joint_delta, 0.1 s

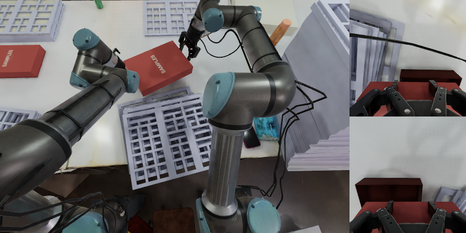R joints 87 -41 50 -89 -72 -122, 772 -102 117, -16 32 -94, -89 -46 -1, 73. L joints 74 -69 103 -137 -104 46, 626 181 116, 15 -29 -95, 89 46 0, 68. Camera 133 19 804, 37 -6 -93, -7 -100 4

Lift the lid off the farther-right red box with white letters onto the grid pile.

R489353756400496489499 L455386649459507454501
